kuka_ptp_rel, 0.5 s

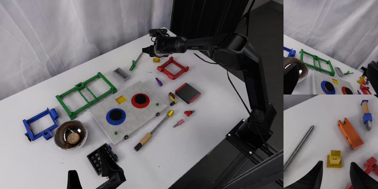R joints 7 127 -93 -50 42 84, 541 -286 87, 56 -41 -72, -60 -80 -1, 40. L joints -18 4 1 -24 -3 -12, 189 252 237, 97 -23 2, -20 -81 56, 100. Camera 0 227 697, 49 -37 -79, -60 -80 0

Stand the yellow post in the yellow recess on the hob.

R: PTP_REL {A1 -1.10, A2 2.79, A3 -2.06, A4 -1.64, A5 -1.23, A6 0.43}
R: GRIP(39.8)
